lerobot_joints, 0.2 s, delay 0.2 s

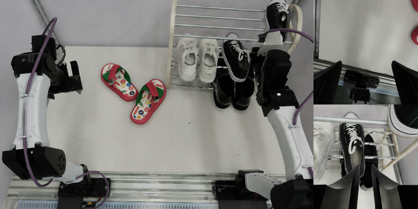R joints 2 67 68 -16 10 -6, 387 -321 346, 96 -13 -25, -9 -98 15, 18. L joints 7 83 97 -80 -5 -7, 278 357 281, 41 12 -90, 27 -96 -1, 86. Camera -170 26 975, 50 1 -86, 2 -100 0
{"right_j1.pos": 2.4, "right_j2.pos": 67.2, "right_j3.pos": 67.6, "right_j4.pos": -15.7, "right_j5.pos": 10.5, "right_j6.pos": -5.8, "right_grip.pos": 21, "left_j1.pos": 7.1, "left_j2.pos": 83.1, "left_j3.pos": 97.4, "left_j4.pos": -79.9, "left_j5.pos": -4.7, "left_j6.pos": -6.7, "left_grip.pos": 99}

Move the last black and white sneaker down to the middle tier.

{"right_j1.pos": -7.1, "right_j2.pos": 77.3, "right_j3.pos": 99.8, "right_j4.pos": -37.5, "right_j5.pos": 2.7, "right_j6.pos": 4.8, "right_grip.pos": 21, "left_j1.pos": 7.1, "left_j2.pos": 83.1, "left_j3.pos": 97.4, "left_j4.pos": -79.9, "left_j5.pos": -4.7, "left_j6.pos": -6.7, "left_grip.pos": 100}
